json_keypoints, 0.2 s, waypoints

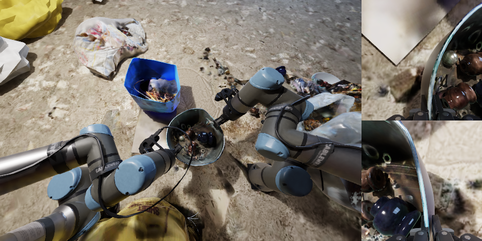R 256 -189 187, -14 24 -96, 48 -83 -28, 8. L 116 22 196, 24 -25 -94, 64 -68 34, 9. Camera 72 -2 761, 34 0 -94, 0 -100 0
{"right": {"points": [273.1, -217.8, 302.1, 249.3, -177.1, 190.9, 263.0, -200.8, 182.9]}, "left": {"points": [87.0, 51.7, 308.3, 125.0, 12.3, 200.5, 106.2, 32.1, 190.6]}}

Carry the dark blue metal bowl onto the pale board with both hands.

{"right": {"points": [265.9, -209.9, 299.5, 246.0, -171.4, 187.1, 254.8, -188.7, 181.4]}, "left": {"points": [95.8, 68.4, 305.5, 128.9, 30.2, 196.2, 116.6, 44.6, 189.3]}}
